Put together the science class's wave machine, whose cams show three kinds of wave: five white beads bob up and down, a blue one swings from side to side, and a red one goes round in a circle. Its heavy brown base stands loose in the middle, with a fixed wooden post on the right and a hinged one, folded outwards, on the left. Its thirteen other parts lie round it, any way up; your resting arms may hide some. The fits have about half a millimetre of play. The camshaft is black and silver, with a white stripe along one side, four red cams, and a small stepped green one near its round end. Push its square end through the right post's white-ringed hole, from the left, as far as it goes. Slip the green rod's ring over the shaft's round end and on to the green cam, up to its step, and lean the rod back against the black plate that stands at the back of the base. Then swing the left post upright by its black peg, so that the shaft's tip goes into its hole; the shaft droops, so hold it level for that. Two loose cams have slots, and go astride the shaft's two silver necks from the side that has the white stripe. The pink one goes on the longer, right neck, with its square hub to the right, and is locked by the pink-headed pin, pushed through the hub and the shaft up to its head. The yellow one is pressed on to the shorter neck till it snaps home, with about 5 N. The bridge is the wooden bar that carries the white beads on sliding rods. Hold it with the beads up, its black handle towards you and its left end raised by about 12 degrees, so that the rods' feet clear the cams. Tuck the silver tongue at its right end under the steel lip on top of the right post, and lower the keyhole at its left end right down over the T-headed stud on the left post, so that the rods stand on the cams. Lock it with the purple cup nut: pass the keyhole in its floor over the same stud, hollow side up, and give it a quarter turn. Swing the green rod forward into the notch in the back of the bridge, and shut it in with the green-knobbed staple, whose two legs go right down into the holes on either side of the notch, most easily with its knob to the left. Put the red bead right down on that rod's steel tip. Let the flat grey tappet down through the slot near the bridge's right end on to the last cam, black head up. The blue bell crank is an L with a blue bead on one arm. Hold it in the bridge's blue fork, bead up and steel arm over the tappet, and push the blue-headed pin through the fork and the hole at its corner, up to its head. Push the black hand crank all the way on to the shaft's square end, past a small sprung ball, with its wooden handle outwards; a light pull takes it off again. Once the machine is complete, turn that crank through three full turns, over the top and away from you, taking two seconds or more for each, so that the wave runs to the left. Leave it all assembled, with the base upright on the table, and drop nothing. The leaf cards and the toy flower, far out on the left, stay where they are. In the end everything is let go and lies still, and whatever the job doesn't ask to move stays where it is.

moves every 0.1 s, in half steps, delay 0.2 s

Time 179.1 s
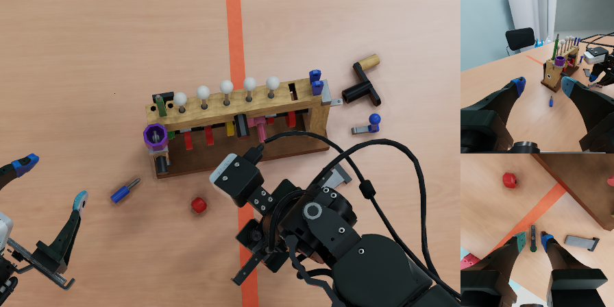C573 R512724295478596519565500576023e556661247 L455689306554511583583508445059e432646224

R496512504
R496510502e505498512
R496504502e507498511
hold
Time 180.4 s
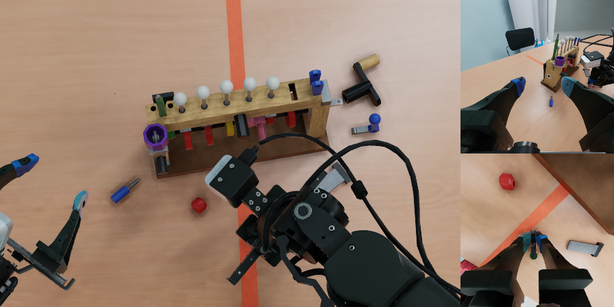C573 R511726296478595520565499576007e556661249 L455689306554511583583508445059e432646223

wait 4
R498474500500504506494 L512502497481496487494
R498448500501510512494 L525506494462494471494
R490444505506520529494 L533502490456494465491
R485456509509530541494 L533502490456492465494
R487468509507536545494 L533502490454492465492e480478497
R489472507505536544494 L533502490454492465495e476476504
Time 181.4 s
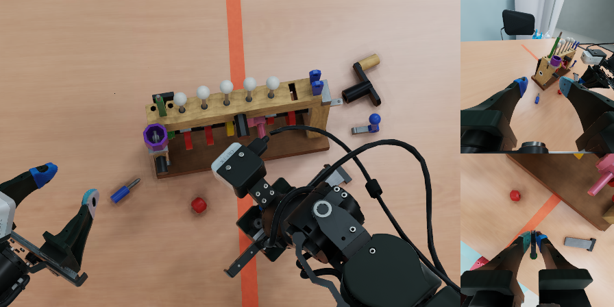C573 R508717298464589527573509568007e558660245 L460692304553524581584473453049e432644221

R489474507503536544494 L533506486454496469493
R491476507499534544494 L535506488454494467495
R491478507497534546494 L533508488454494467494
R489478507495534548494 L533506490454494467500
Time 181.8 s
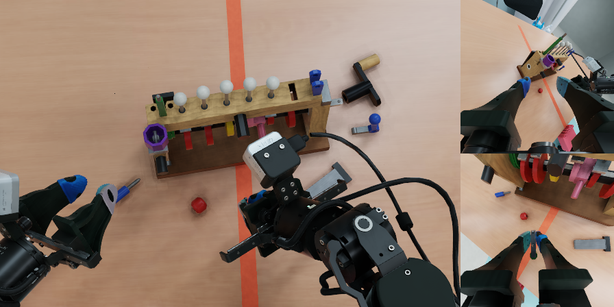C573 R505711300446574540581533548007e559660237 L467693302556535575575439473040e430642221

R492484503491534547494 L533502492454492467500
R494486502491532547494 L533502492454492467500e581560462
R494488502489532545494e493496481 L530500494456488465495
R494488502487532545494e495498486 L524500496454486465500
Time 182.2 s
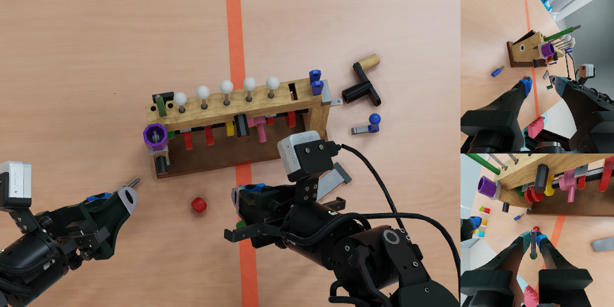C573 R502705302434554552573562528007e556659231 L474695299563546563559419500037e435645221

R492488501489530545494 L522500496454488465495e584546506
R492490499487528547494 L524496502459486463500e571536517
R494490504487530547494 L524500500456488465500
R496490506487532545494 L524504496454488467500
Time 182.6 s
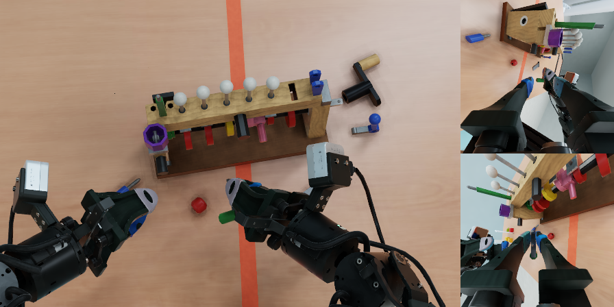C573 R499701303431536563551586507007e553659228 L481696297570548553535412533030e452656219

R494490502487532547494e486500493 L526502496454488465495
R494488502487530547494e488500495 L530502494453490462495
R494498496492514526494 L526502496454490465500
R496502496497504508494 L526502496454490465500
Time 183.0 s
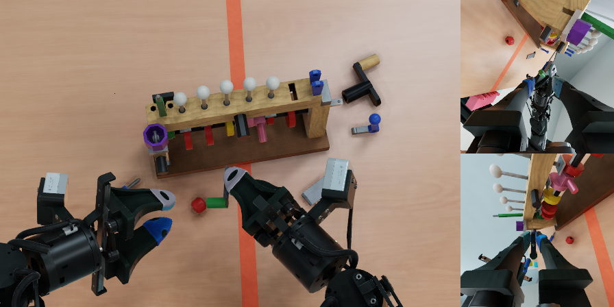C573 R499698306438520576520598491007e549659227 L487697295578546541512424563026e459660223

L516500499474492478500e527508516
L504498502493496491500e520504507
L496498502
L496500502
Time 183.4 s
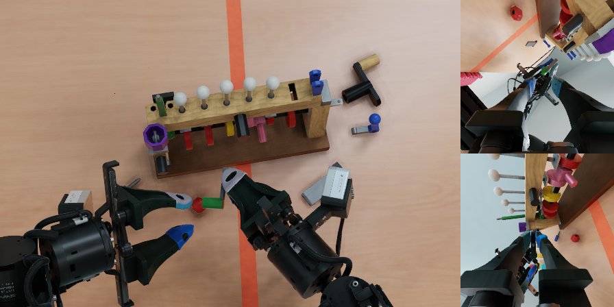C573 R499698306438518577516598490007e549659226 L491697294584541536497436577026e463661226

hold
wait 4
L508504505498500502500
L513510509496500504500
L517510511
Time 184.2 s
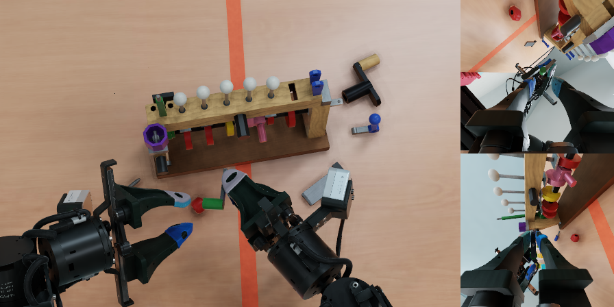C573 R499698305438518577516598489007e549659226 L491697295583542537497437578026e465661227

L515508509498502502500e523504516
L510506505e521504512
L512500507
L510506505
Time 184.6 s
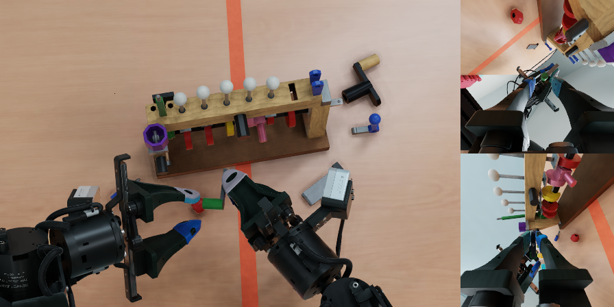C573 R499698305438518577516598489007e549659226 L494699296583543535499438579026e467662228

L514506507
L512504507
L508502503
hold
